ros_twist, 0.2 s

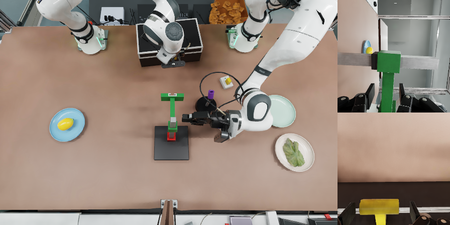R 187 20 116, -36 -5 -93, 11 -99 1, 89. L 607 78 254, -6 -100 -1, 0 -1 100, 45. Camera 820 19 943, -33 -1 -94, 0 100 -1

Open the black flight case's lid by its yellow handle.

right_twist: {linear: {x: 0.002, y: 0.001, z: 0.001}, angular: {x: 0.00, y: 0.00, z: 0.00}}
right_gripper: {position: 0.089}
left_twist: {linear: {x: 0.000, y: 0.000, z: 0.000}, angular: {x: 0.00, y: 0.00, z: 0.00}}
left_gripper: {position: 0.045}
